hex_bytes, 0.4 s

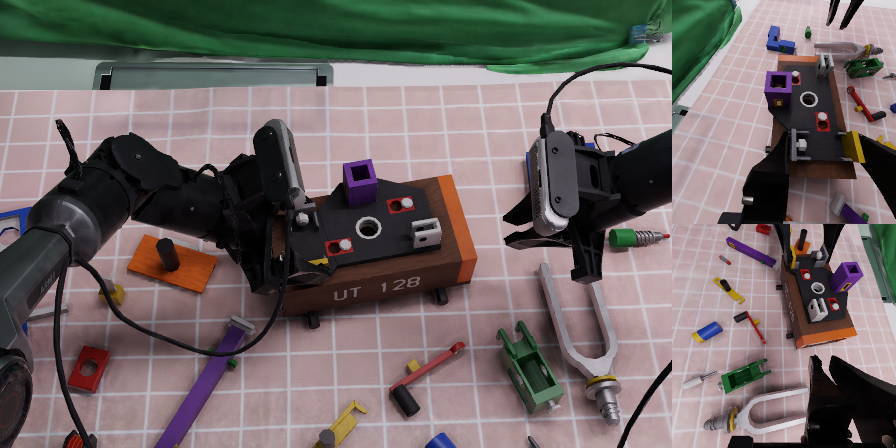R 178 747 418, -60 79 9, 0 -11 99, 20. L -29 770 422, 70 70 14, 20 -1 -98, 71. Camera 861, 0 87 49, 100 0 0

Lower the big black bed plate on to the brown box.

7F97FB8098097FE80ACBF8108B78139907FA6975A4
